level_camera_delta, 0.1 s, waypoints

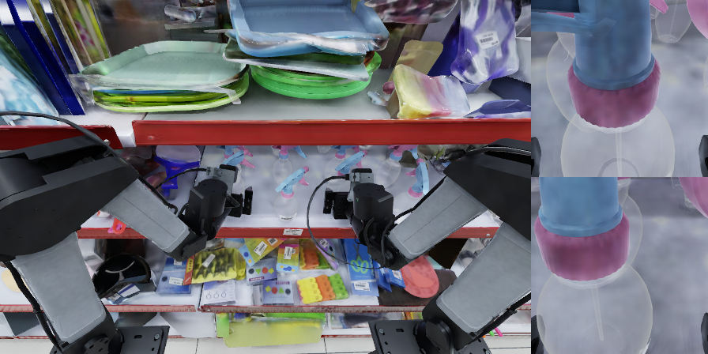R 225 495 429, 2 35 94, 100 -3 -1, 97. L -93 488 437, 20 33 92, 98 1 -21, 98. Camera 546, 0 71 70, 100 0 0

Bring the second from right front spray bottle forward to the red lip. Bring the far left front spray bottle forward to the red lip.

R490501512501496502501 L501506504500501501501
